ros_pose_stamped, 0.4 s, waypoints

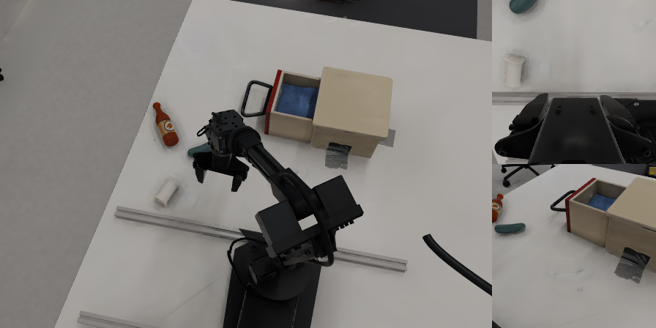R 128 140 120, -17 8 -98, 1 -100 -8, 56. Camera -197 7 867, 44 11 -89, 24 -97 0
pose: {position: {x: 0.1284, y: 0.1402, z: 0.1202}, orientation: {x: -0.996, y: -0.006, z: 0.085, w: 0.040}}
gripper: {position: 0.0560}

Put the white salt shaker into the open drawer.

pose: {position: {x: 0.1323, y: 0.1833, z: 0.1043}, orientation: {x: -0.996, y: 0.071, z: 0.040, w: 0.021}}
